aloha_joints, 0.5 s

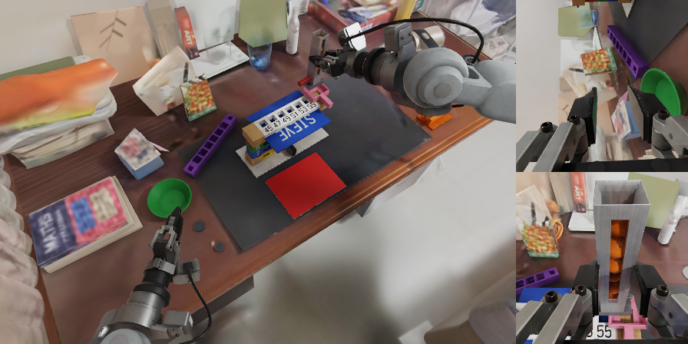R joints -138 -51 117 92 120 -23 49, 740 -90 286, 87 14 -48, 16 -99 0, 26. L joints -94 -18 156 -101 1 -20 -21, 575 340 144, 82 -51 -26, -22 13 -97, 28. Camera 231 308 814, 47 -22 -86, -44 -90 -1
[-1.637, -0.312, 2.727, -1.755, 0.020, -0.355, -0.370, 0.27, -2.409, -0.894, 2.048, 1.601, 2.102, -0.409, 0.851, 0.26]

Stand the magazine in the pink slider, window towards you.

[-1.637, -0.312, 2.727, -1.755, 0.020, -0.355, -0.370, 0.28, -2.437, -0.852, 2.029, 1.611, 2.052, -0.383, 0.805, 0.00]
